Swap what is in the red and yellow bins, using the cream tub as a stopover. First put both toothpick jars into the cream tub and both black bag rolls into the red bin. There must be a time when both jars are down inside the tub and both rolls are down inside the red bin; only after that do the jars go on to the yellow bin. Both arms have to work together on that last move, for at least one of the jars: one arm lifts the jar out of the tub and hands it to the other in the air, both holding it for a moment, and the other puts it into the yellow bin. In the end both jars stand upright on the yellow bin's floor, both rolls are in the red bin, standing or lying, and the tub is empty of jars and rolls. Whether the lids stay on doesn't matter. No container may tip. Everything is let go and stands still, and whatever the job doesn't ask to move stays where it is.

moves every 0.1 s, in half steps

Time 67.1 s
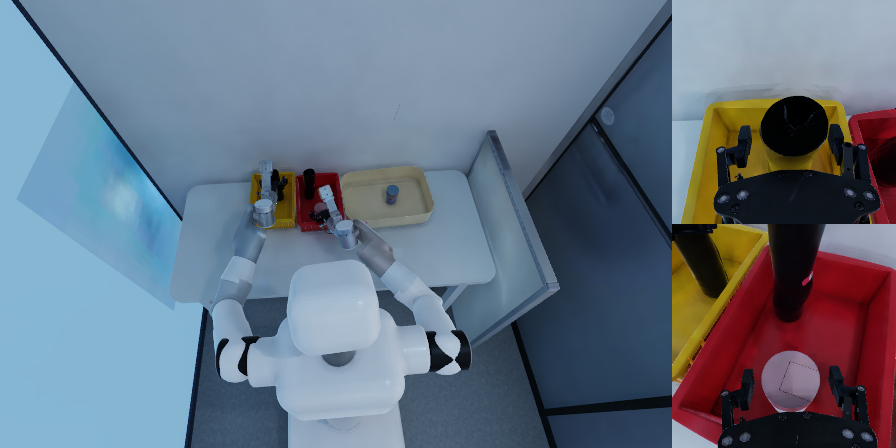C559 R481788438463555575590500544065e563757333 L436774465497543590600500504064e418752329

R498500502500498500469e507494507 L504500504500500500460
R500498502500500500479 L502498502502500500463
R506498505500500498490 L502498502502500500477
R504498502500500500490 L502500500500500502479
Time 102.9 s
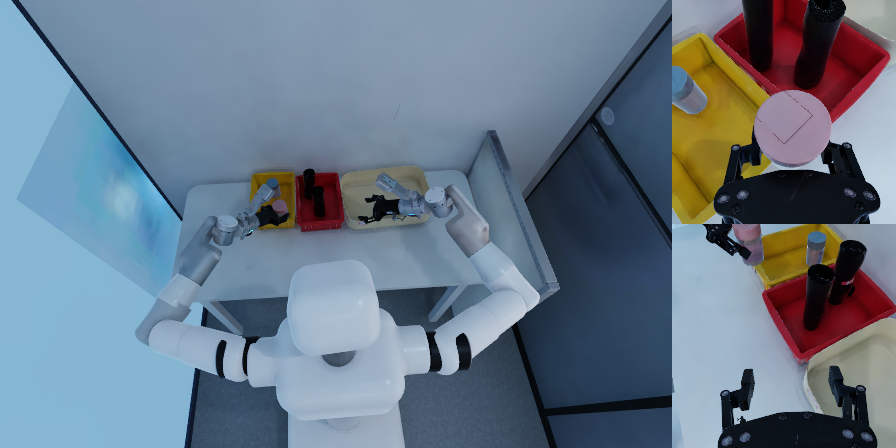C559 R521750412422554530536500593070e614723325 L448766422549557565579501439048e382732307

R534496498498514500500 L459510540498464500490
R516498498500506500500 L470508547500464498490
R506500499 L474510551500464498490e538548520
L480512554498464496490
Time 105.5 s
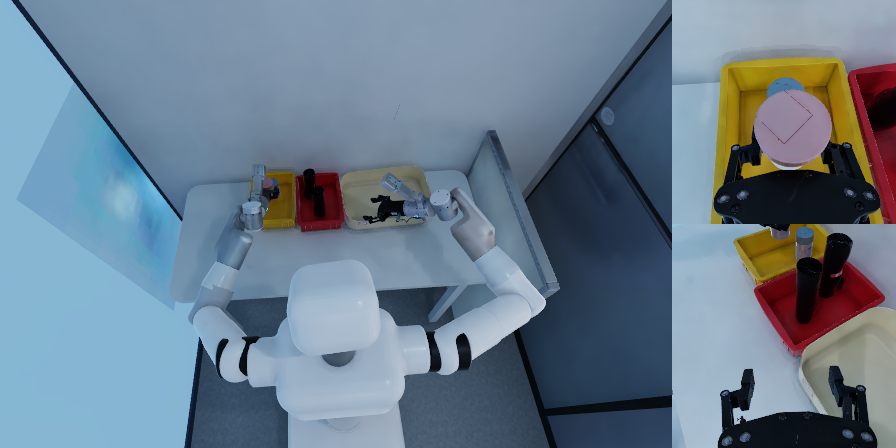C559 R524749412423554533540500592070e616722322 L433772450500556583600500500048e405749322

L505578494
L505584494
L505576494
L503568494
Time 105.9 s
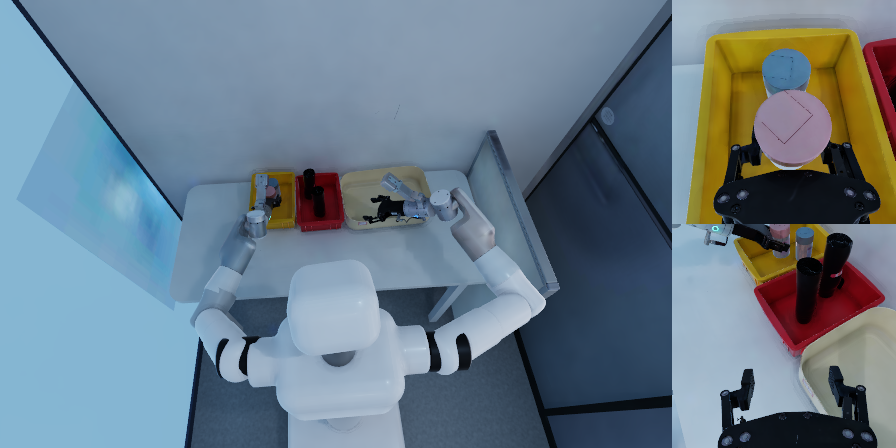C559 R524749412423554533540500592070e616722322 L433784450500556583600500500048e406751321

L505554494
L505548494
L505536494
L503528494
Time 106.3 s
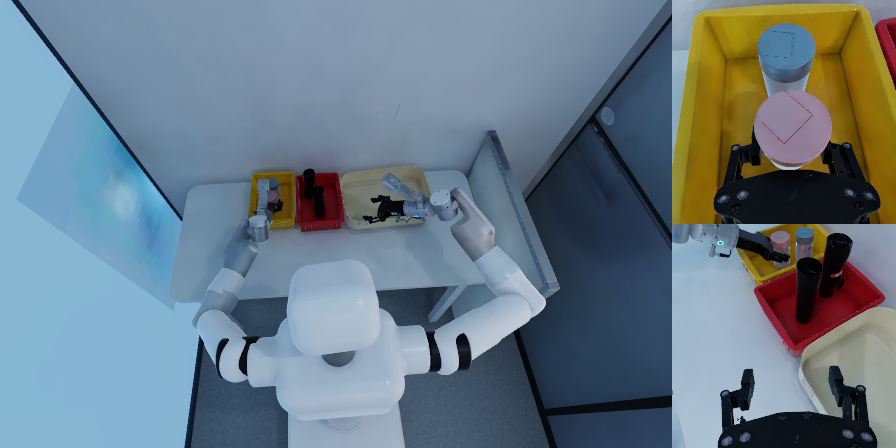C559 R524749412423554533540500592070e616722322 L433792450500556583600500500048e407752320

L502516496498502500523
L504510496498502500523
L502508496498500502518
L502506496
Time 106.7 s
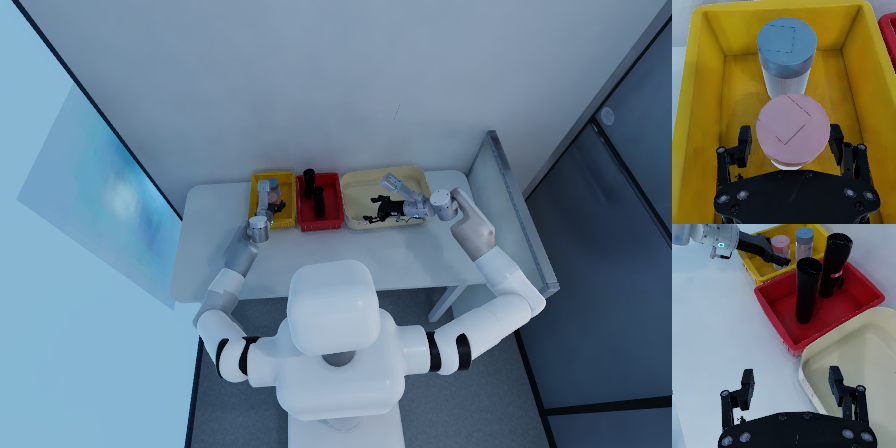C559 R524749412423554533540500592070e616722322 L433793450500557582600500500069e408752320

L504506496
L502504496
L502504498
L501478490
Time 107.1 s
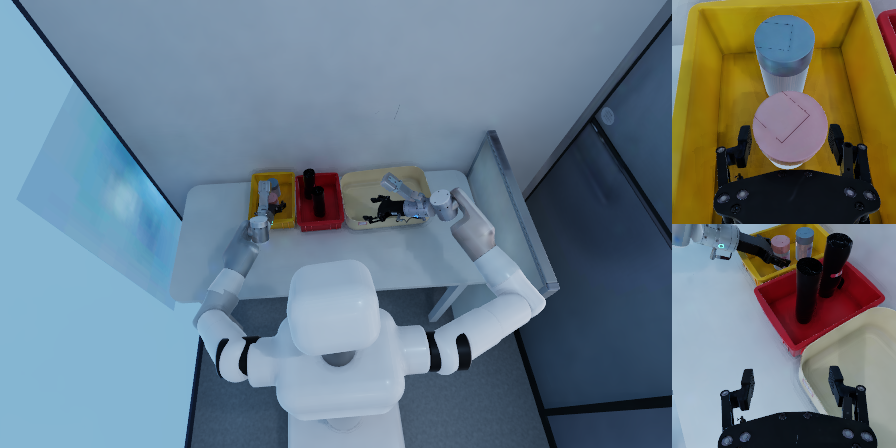C559 R524749412423554533540500592070e616722322 L434793449500558582600500499070e407752320

L500454480
L497424473
L496412467
L498404468
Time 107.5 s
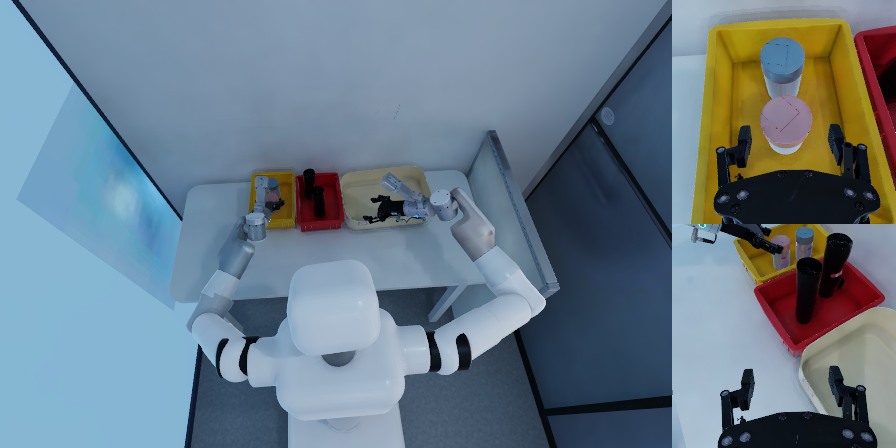C559 R524749412423554533540500592070e616722322 L434779444500558581600500499070e404751318

L498404468
L497422473
L496436479
L497468488
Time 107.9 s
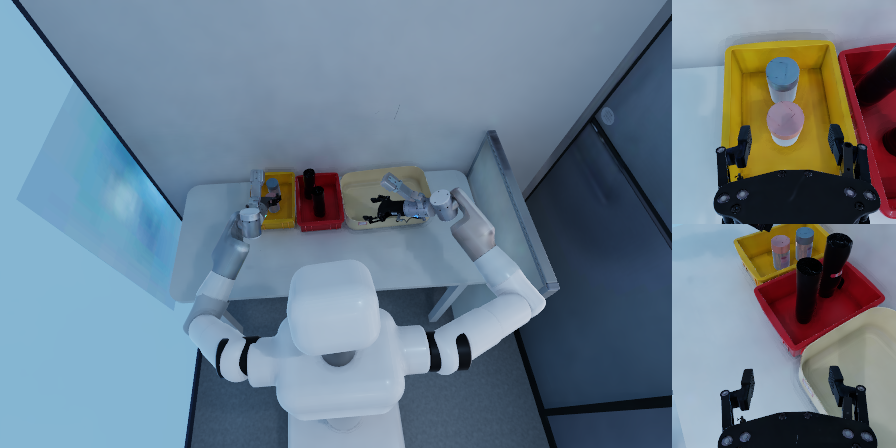C559 R524749412423554533540500592070e616722322 L434765439501558582600500499070e402750316

L498488496
hold
hold
hold
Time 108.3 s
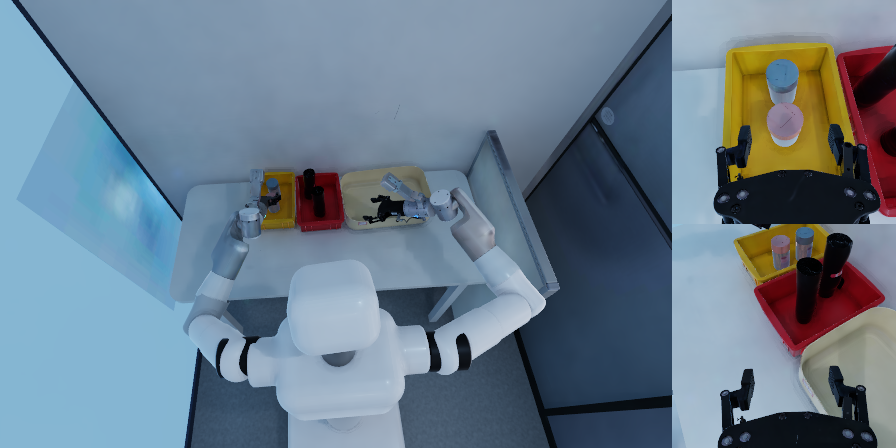C559 R524749412423554533540500592070e616722322 L434764439501557582600500499070e402751316

hold
hold
hold
hold
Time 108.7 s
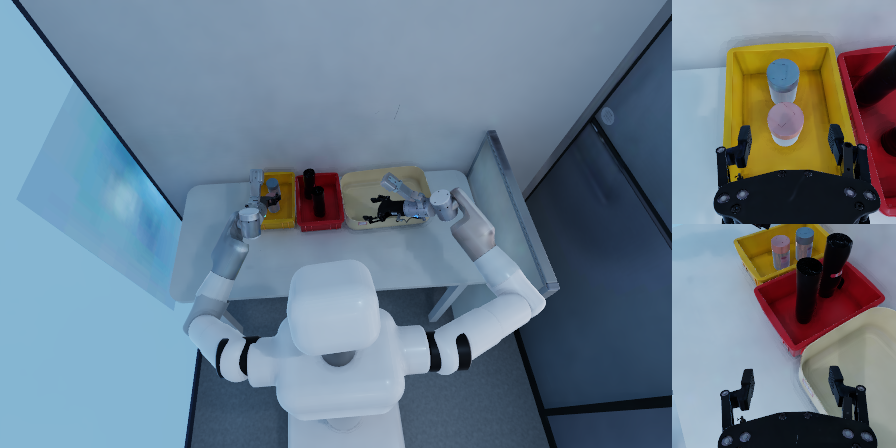C559 R524749412423554533540500592070e616722322 L434764438500557582600500499070e402751316

hold
hold
hold
hold
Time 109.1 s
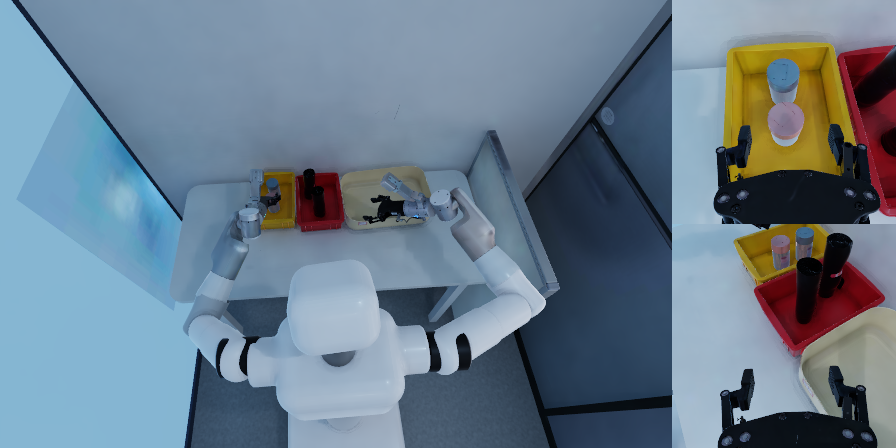C559 R524749412423554533540500592070e616722322 L433764438500557582600500499070e402751316

done
